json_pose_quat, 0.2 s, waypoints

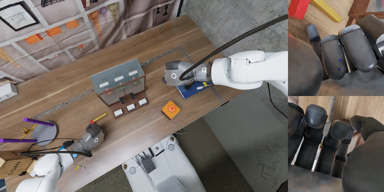R 530 -230 253, 43 -39 -82, -67 -74 0, 0, tips -38 -155 231, -40 -161 231, -11 -127 172, 11 -127 167, 23 -134 139. L 538 217 33, 76 11 -64, 9 -99 -7, 32, tips -73 144 220, -72 186 221, -32 148 128, -13 151 125, 2 166 111. Camera 351 12 776, 29 -16 -94, -47 -88 0
{"right": {"position": [0.530, -0.230, 0.253], "rotation": [0.108, 0.890, -0.342, 0.281], "gripper": 0.000, "thumb": [-0.038, -0.155, 0.231], "index": [-0.040, -0.161, 0.231], "middle": [-0.011, -0.127, 0.172], "ring": [0.011, -0.127, 0.167], "little": [0.023, -0.134, 0.139]}, "left": {"position": [0.538, 0.217, 0.033], "rotation": [0.050, -0.906, -0.029, -0.419], "gripper": 0.032, "thumb": [-0.073, 0.144, 0.220], "index": [-0.072, 0.186, 0.221], "middle": [-0.032, 0.148, 0.128], "ring": [-0.013, 0.151, 0.125], "little": [0.002, 0.166, 0.111]}}

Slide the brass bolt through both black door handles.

{"right": {"rotation": [0.108, 0.891, -0.341, 0.281], "index": [-0.040, -0.162, 0.231]}, "left": {"position": [0.547, 0.218, 0.025], "rotation": [0.049, -0.907, -0.029, -0.418], "gripper": 0.034, "index": [-0.072, 0.185, 0.221]}}
